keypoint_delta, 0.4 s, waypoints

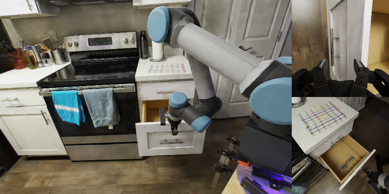R 127 568 676, 1 91 42, 1 -42 91, 54. Camera 355, -3 46 89, 100 6 0

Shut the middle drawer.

R501508500499498505499501496
